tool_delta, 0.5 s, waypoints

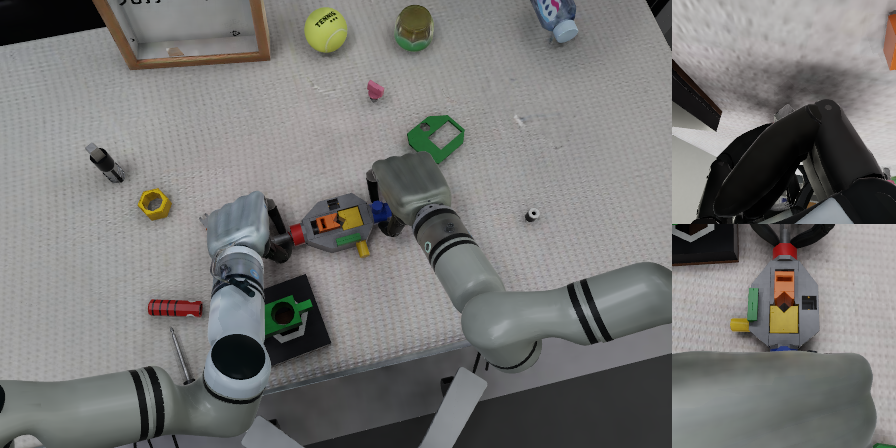R 66 756 276, -47 87 -14, -29 0 96, 27, tips -16 96 110, -32 120 134, -29 87 77, -41 86 60, -60 81 54. L -68 758 236, 69 72 11, -29 14 95, 12, tips 14 97 105, 40 109 135, 36 84 80, 49 85 63, 64 81 53. Camera 770, 0 95 32, 100 0 0

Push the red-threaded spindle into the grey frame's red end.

R500500500500500500473t500500500 L498500502472500527488t500500500i500500500
